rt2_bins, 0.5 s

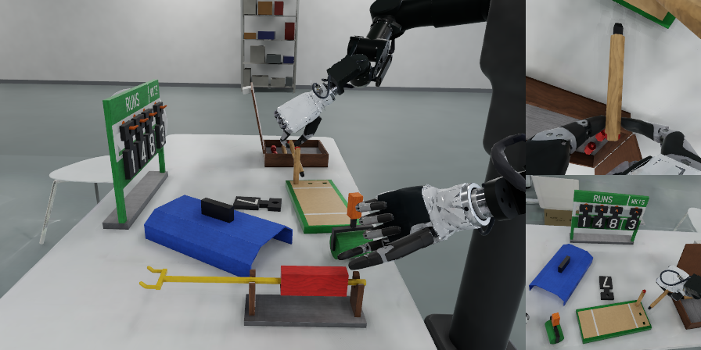R 453 -166 81, 20 -29 -94, 81 58 -1, 12, tips -1 110 195, -2 156 203, -11 117 143, -31 122 144, -48 130 145. L 355 354 83, 80 32 -52, 9 -90 -42, 67, tips 26 86 198, 27 178 208, 31 119 145, 49 121 142, 66 128 140. Camera 427 808 370, 10 -93 -36, -99 -11 1

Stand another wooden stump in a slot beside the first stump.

0 128 132 123 128 128 128 250 128 128 128 128 128 128 128 128 128 128 128 128 128 128 128 128 128 128 128 128 128 63 128 128 128 128 128 128 128 128 128 128 128 128 128 128 128
